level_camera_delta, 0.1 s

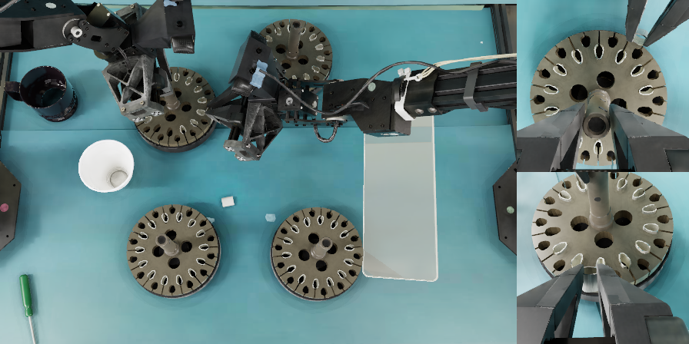R -60 721 305, -82 54 19, 27 7 96, 8. L -125 685 333, 40 91 7, 15 1 -99, 16. Camera 797, 1 96 28, 100 -1 0

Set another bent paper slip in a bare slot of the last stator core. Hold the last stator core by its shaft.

R465486489506490514492 L500500500500500500484
